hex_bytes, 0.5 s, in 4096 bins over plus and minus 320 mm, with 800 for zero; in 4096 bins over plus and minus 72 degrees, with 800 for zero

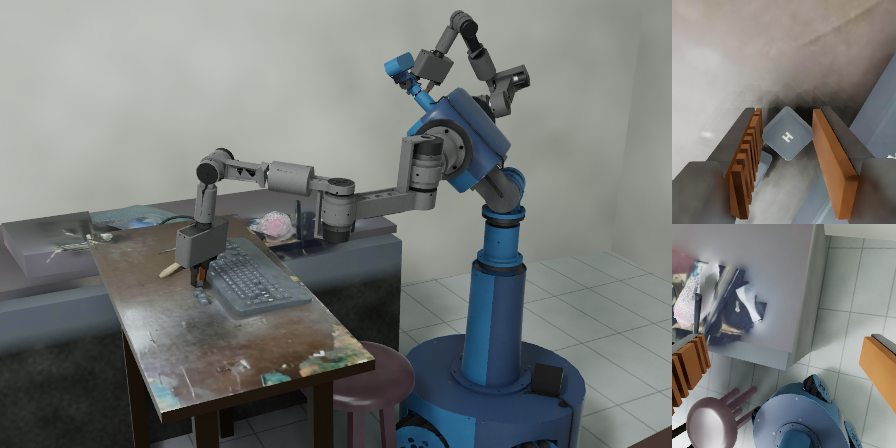R 289 474 2665, -43 89 16, 78 29 55, 68. L -341 763 1694, -17 98 12, 58 0 82, 22. Base. Camera 784, 0 34 94, 100 0 0

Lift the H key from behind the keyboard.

80080080080080080000082C7FA7487FC8037F7BDF800800800
